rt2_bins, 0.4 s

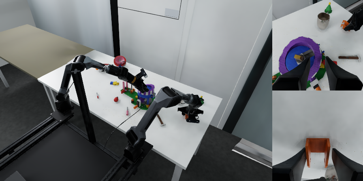R 458 -417 20, 34 20 -92, -46 89 2, 51. L 369 -121 170, 57 -41 -71, -58 -81 0, 31. Camera -458 -636 948, 63 45 -63, 59 -81 1

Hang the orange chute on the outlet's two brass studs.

0 128 128 128 128 129 128 180 128 128 128 128 128 128 177
